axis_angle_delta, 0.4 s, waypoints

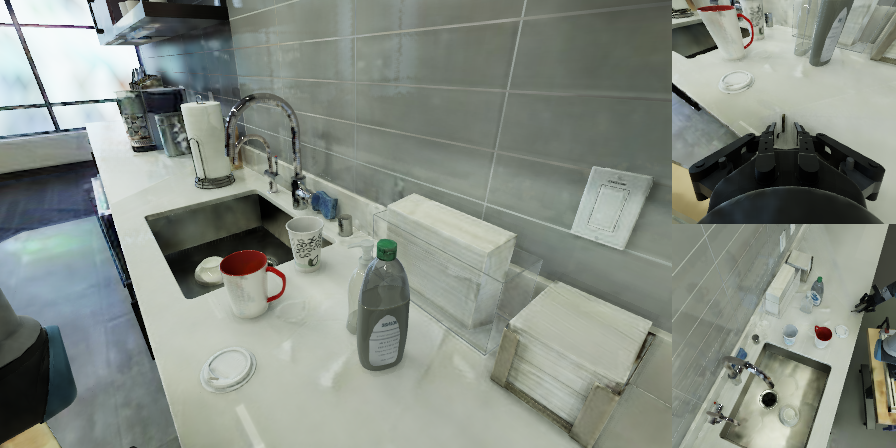R 249 -334 21, 73 21 -65, 28 -96 0, 28. Camera 163 -550 461, 72 53 -45, 59 -81 -2

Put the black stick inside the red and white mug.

position: 0.1 0.0 0.0; rotation: 0.12 -0.85 -0.51 0.1; gripper: 0.0
